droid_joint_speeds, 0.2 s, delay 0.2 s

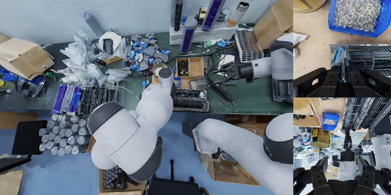R joints -20 -14 -13 -149 44 93 -7, 330 -264 267, -1 86 -50, -100 -1 1, 54. L joints 50 -15 -96 -157 -46 154 -45, 300 13 77, -1 -7 -100, -8 -99 7, 5. Camera 47 31 939, 22 18 -96, 4 -98 -17

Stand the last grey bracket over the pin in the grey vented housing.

[0.00, 0.00, 0.00, 0.00, 0.00, 0.00, 0.00, 0.36, 0.00, -0.02, 0.00, 0.00, -0.02, -0.01, 0.02, 0.99]
